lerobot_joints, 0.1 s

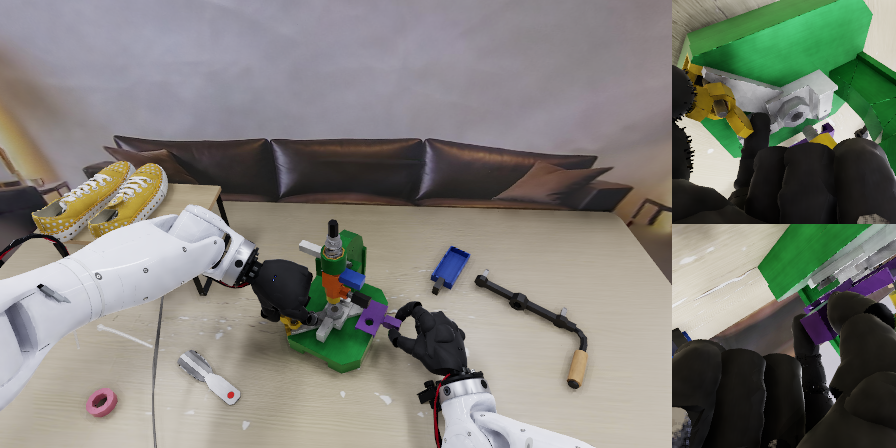R joints -68 -48 11 -81 -1 2 -64, 451 -119 75, 44 86 -25, -89 46 0, 14, tips -37 -137 192, -18 -152 190, -42 -128 96, -29 -131 86, -8 -124 83. L joints 29 -62 -6 -52 113 -38 63, 475 71 77, -2 -2 -100, -3 -100 2, 46, tips -26 120 204, -16 176 190, -28 134 93, -16 135 89, 2 128 78. Camera 83 -17 686, 72 1 -69, 1 -100 -1
{"right_j1.pos": -68.0, "right_j2.pos": -47.6, "right_j3.pos": 11.2, "right_j4.pos": -81.1, "right_j5.pos": -0.9, "right_j6.pos": 2.1, "right_j7.pos": -63.6, "right_grip.pos": 15, "right_thumb_x.pos": -36.7, "right_thumb_y.pos": -136.6, "right_thumb_z.pos": 192.3, "right_index_x.pos": -17.9, "right_index_y.pos": -151.5, "right_index_z.pos": 190.2, "right_middle_x.pos": -42.2, "right_middle_y.pos": -128.0, "right_middle_z.pos": 96.2, "right_ring_x.pos": -28.7, "right_ring_y.pos": -131.2, "right_ring_z.pos": 86.3, "right_little_x.pos": -8.1, "right_little_y.pos": -123.9, "right_little_z.pos": 83.5, "left_j1.pos": 29.0, "left_j2.pos": -62.2, "left_j3.pos": -5.7, "left_j4.pos": -52.2, "left_j5.pos": 112.6, "left_j6.pos": -38.0, "left_j7.pos": 63.5, "left_grip.pos": 48, "left_thumb_x.pos": -26.1, "left_thumb_y.pos": 119.6, "left_thumb_z.pos": 204.2, "left_index_x.pos": -16.2, "left_index_y.pos": 175.5, "left_index_z.pos": 190.3, "left_middle_x.pos": -28.0, "left_middle_y.pos": 133.6, "left_middle_z.pos": 93.1, "left_ring_x.pos": -15.9, "left_ring_y.pos": 135.1, "left_ring_z.pos": 89.2, "left_little_x.pos": 2.2, "left_little_y.pos": 127.8, "left_little_z.pos": 77.7}

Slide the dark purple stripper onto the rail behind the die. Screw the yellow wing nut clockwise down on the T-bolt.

{"right_j1.pos": -68.0, "right_j2.pos": -47.6, "right_j3.pos": 11.2, "right_j4.pos": -81.1, "right_j5.pos": -0.9, "right_j6.pos": 2.1, "right_j7.pos": -63.6, "right_grip.pos": 0, "right_thumb_x.pos": -36.9, "right_thumb_y.pos": -136.9, "right_thumb_z.pos": 192.2, "right_index_x.pos": -17.9, "right_index_y.pos": -151.6, "right_index_z.pos": 190.3, "right_middle_x.pos": -42.2, "right_middle_y.pos": -128.0, "right_middle_z.pos": 96.1, "right_ring_x.pos": -28.8, "right_ring_y.pos": -131.3, "right_ring_z.pos": 86.2, "right_little_x.pos": -8.1, "right_little_y.pos": -123.9, "right_little_z.pos": 83.5, "left_j1.pos": 28.2, "left_j2.pos": -63.2, "left_j3.pos": -4.6, "left_j4.pos": -50.5, "left_j5.pos": 113.3, "left_j6.pos": -37.7, "left_j7.pos": 64.8, "left_grip.pos": 0, "left_thumb_x.pos": -26.6, "left_thumb_y.pos": 120.1, "left_thumb_z.pos": 204.2, "left_index_x.pos": -16.6, "left_index_y.pos": 176.2, "left_index_z.pos": 190.6, "left_middle_x.pos": -28.4, "left_middle_y.pos": 133.9, "left_middle_z.pos": 92.9, "left_ring_x.pos": -16.0, "left_ring_y.pos": 135.2, "left_ring_z.pos": 89.2, "left_little_x.pos": 2.2, "left_little_y.pos": 127.8, "left_little_z.pos": 77.8}
